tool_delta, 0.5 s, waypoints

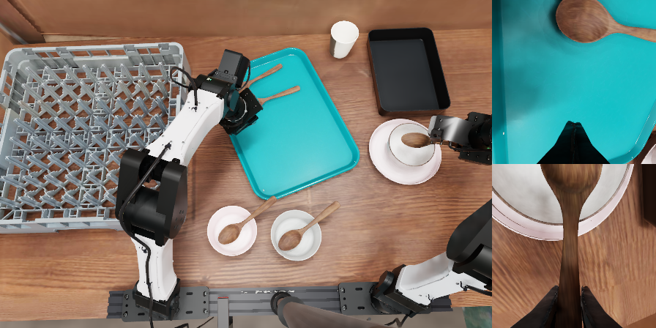R 474 763 310, 14 97 21, 27 -24 93, 13. L -11 804 407, 35 91 20, 78 -41 48, 0. Camera 891, -3 94 34, 100 3 0

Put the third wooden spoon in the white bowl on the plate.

R505489539505500498487
